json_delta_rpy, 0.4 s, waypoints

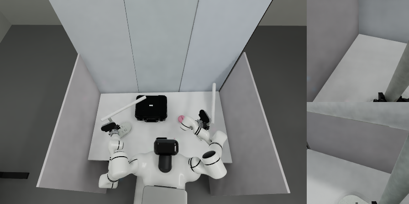R 342 -348 212, 25 -62 -75, -93 -37 -1, 21. L 345 376 190, 65 27 -72, 39 -92 1, 21. Camera -150 47 1473, 49 1 -87, 0 -100 -1

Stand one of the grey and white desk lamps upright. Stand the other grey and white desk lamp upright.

{"right": {"position": {"x": -1.3, "y": 0.8, "z": -2.2}, "rotation": {"roll": 0.2, "pitch": 0.2, "yaw": 0.1}, "grip": 0.00}, "left": {"position": {"x": -1.2, "y": 0.0, "z": -2.8}, "rotation": {"roll": -0.2, "pitch": 0.4, "yaw": 0.1}, "grip": 0.00}}
